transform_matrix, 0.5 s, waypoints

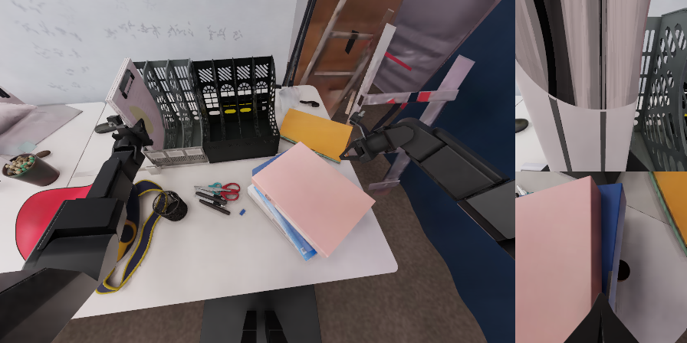R 545 -260 208, 13 52 -85, 62 -71 -34, 0. L 695 456 210, 99 13 -1, 13 -99 -1, 18. Base. Camera 218 25 673, 50 -1 -87, 0 -100 1
right matrix: 0.776 0.616 0.135 0.545 0.476 -0.712 0.516 -0.260 0.414 -0.336 -0.846 0.208; gripper: 0.000
left matrix: 0.007 0.126 0.992 0.695 -0.007 -0.992 0.126 0.456 1.000 -0.007 -0.006 0.210; gripper: 0.018
base: 0.000 0.000 0.000

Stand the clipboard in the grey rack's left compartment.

right matrix: 0.776 0.617 0.134 0.544 0.476 -0.712 0.516 -0.260 0.414 -0.337 -0.846 0.208
left matrix: 0.007 0.128 0.992 0.695 -0.006 -0.992 0.129 0.456 1.000 -0.007 -0.006 0.197; gripper: 0.000
